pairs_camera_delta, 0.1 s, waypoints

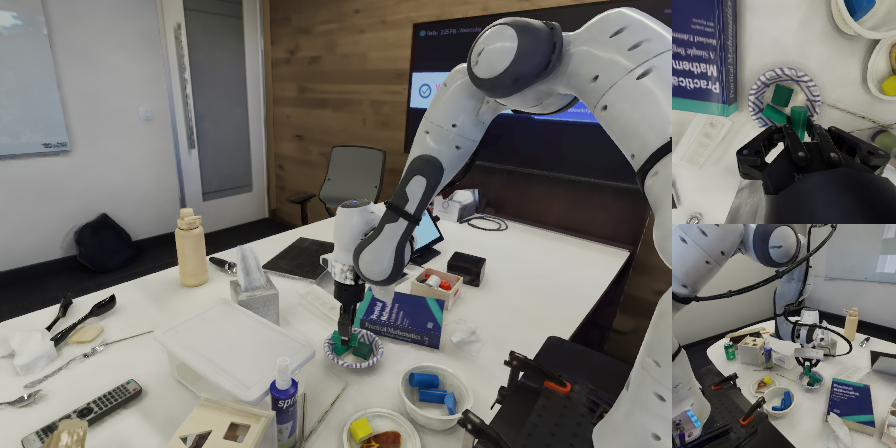R 26 277 909, -4 94 34, -20 33 -92, 29. Camera 645, 3 -94 -34

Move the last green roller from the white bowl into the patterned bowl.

position x=+3 y=+22 z=+4 rotation rx=-0.3 ry=-3.9 rz=-1.4 grip=-29
